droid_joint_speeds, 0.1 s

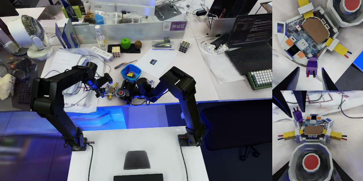R joints 41 122 49 45 -26 -15, 308 81 15, 27 86 -44, 95 -31 0, 62. L joints -12 96 60 -43 8 46, 306 209 43, 10 -17 -98, -86 -51 0, 34. Camera -171 -9 830, 52 0 -85, -4 -100 -2

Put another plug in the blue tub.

[0.00, 0.01, 0.00, 0.01, 0.00, 0.00, 0.76, 0.00, 0.04, -0.01, 0.06, 0.00, 0.00, 0.62]
